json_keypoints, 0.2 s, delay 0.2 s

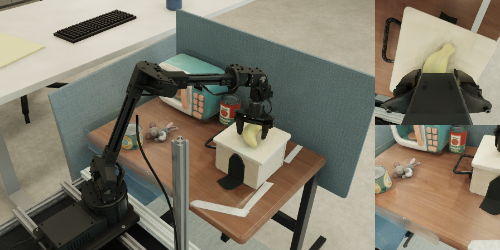R 375 -125 120, 0 -1 -100, 41 -91 1, 55. Camera -337 -606 734, 58 58 -58, 71 -71 0
{"arm": {"points": [375.6, -124.4, 239.7, 360.0, -91.1, 119.5, 390.7, -159.7, 120.0]}}

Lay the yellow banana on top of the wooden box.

{"arm": {"points": [375.8, -122.5, 296.2, 360.0, -88.8, 176.0, 391.0, -158.2, 176.5]}}
